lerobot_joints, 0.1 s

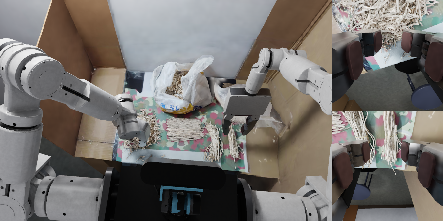R joints 39 99 87 83 8 60 -3, 359 -271 132, -23 -4 -97, 1 -100 4, 69. L joints 142 -102 -120 -113 -136 23 -49, 297 181 70, 0 0 -100, -39 -92 0, 48. Camera -27 34 1266, 38 1 -93, 8 -100 2
{"right_j1.pos": 38.6, "right_j2.pos": 99.0, "right_j3.pos": 86.9, "right_j4.pos": 82.9, "right_j5.pos": 7.6, "right_j6.pos": 59.5, "right_j7.pos": -3.0, "right_grip.pos": 68, "left_j1.pos": 141.6, "left_j2.pos": -102.4, "left_j3.pos": -120.1, "left_j4.pos": -112.7, "left_j5.pos": -135.9, "left_j6.pos": 22.6, "left_j7.pos": -49.1, "left_grip.pos": 47}

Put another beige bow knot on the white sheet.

{"right_j1.pos": 38.6, "right_j2.pos": 99.0, "right_j3.pos": 86.9, "right_j4.pos": 82.9, "right_j5.pos": 7.6, "right_j6.pos": 59.5, "right_j7.pos": -3.0, "right_grip.pos": 69, "left_j1.pos": 141.8, "left_j2.pos": -104.1, "left_j3.pos": -118.8, "left_j4.pos": -112.4, "left_j5.pos": -138.4, "left_j6.pos": 21.1, "left_j7.pos": -47.4, "left_grip.pos": 51}
